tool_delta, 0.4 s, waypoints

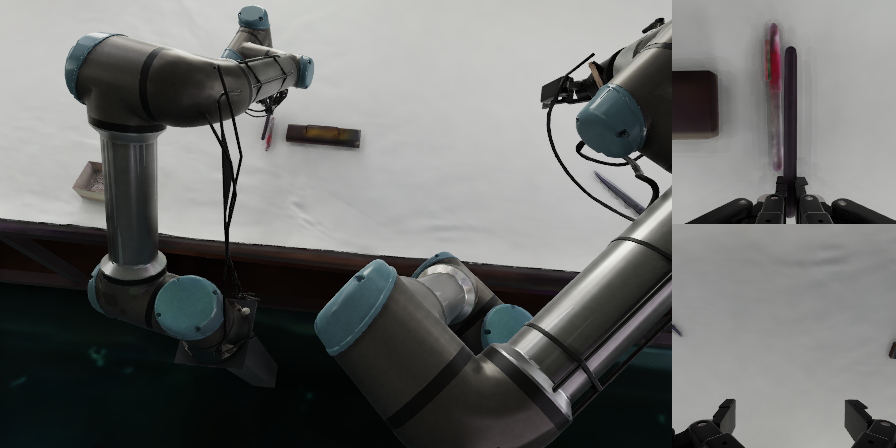R 438 517 524, 6 87 50, -100 2 9, 88. L -190 923 898, 0 100 0, -99 0 11, 9. Camera 954, 2 88 47, 100 -2 0

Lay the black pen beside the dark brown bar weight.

L499500446500500500491
